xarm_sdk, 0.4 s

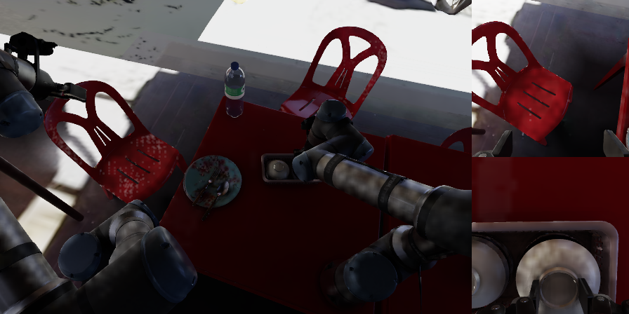R 408 -283 77, 0 0 -100, 8 -100 0, 42. L 368 450 423, 48 1 -88, 2 -100 0, 87. Camera -124 -36 974, 52 3 -85, 6 -100 1
right.set_servo_cartesian([407.9, -283.3, 76.8, 179.9, 0.2, 4.6])
right.set_gripper_position(406)
left.set_servo_cartesian([367.8, 449.8, 422.7, 179.8, -28.4, 1.4])
left.set_gripper_position(847)

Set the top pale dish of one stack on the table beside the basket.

right.set_servo_cartesian([409.3, -282.3, 89.2, 180.0, 0.1, 4.6])
right.set_gripper_position(275)
